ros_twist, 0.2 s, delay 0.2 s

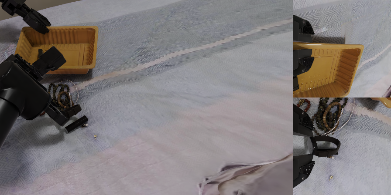R 438 -88 74, 36 9 -93, 25 -97 0, 37. L 507 309 110, 58 -45 -69, -38 -89 26, 14. Camera 408 -733 818, 29 60 -75, 90 -44 0

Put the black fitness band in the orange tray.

right_twist: {linear: {x: 0.000, y: 0.001, z: -0.009}, angular: {x: 0.00, y: 0.00, z: -0.01}}
right_gripper: {position: 0.000}
left_twist: {linear: {x: 0.000, y: 0.000, z: 0.000}, angular: {x: 0.00, y: 0.00, z: 0.00}}
left_gripper: {position: 0.003}
